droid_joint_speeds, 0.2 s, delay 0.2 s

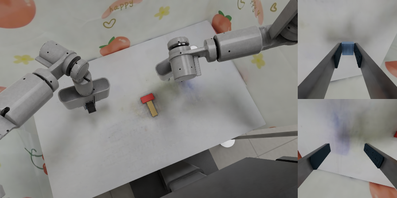R joints -5 100 -11 -65 -97 -88 73, 445 -158 78, 6 -18 -98, -6 98 -18, 79. L joints -11 89 38 -61 69 -75 -53, 456 237 86, 0 24 -97, -1 97 24, 26. Camera 216 73 833, 22 -9 -97, -39 -92 0

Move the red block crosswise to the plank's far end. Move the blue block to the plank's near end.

[0.16, -0.09, -0.29, -0.01, 0.31, 0.13, -0.09, 0.16, 0.00, 0.00, 0.00, 0.00, 0.00, 0.00, 0.00, 0.84]
